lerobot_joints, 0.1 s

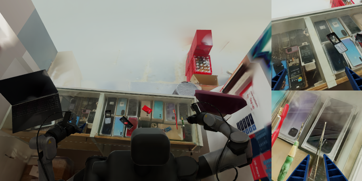R joints -81 -97 106 -95 49 -22 57, 430 -387 15, 46 28 -84, 39 -92 -9, 24. L joints 18 51 53 -121 -85 -78 -67, 332 409 177, 72 -33 -61, -38 -92 5, 101. Camera -126 23 1207, 57 0 -82, 0 -100 0
{"right_j1.pos": -80.7, "right_j2.pos": -96.8, "right_j3.pos": 105.9, "right_j4.pos": -94.9, "right_j5.pos": 49.4, "right_j6.pos": -22.3, "right_j7.pos": 57.5, "right_grip.pos": 24, "left_j1.pos": 17.8, "left_j2.pos": 50.6, "left_j3.pos": 53.3, "left_j4.pos": -121.1, "left_j5.pos": -85.3, "left_j6.pos": -78.2, "left_j7.pos": -66.5, "left_grip.pos": 100}

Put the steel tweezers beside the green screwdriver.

{"right_j1.pos": -80.9, "right_j2.pos": -96.8, "right_j3.pos": 106.0, "right_j4.pos": -94.8, "right_j5.pos": 49.4, "right_j6.pos": -22.5, "right_j7.pos": 57.5, "right_grip.pos": 24, "left_j1.pos": 17.8, "left_j2.pos": 50.6, "left_j3.pos": 53.3, "left_j4.pos": -121.1, "left_j5.pos": -85.3, "left_j6.pos": -78.2, "left_j7.pos": -66.5, "left_grip.pos": 100}
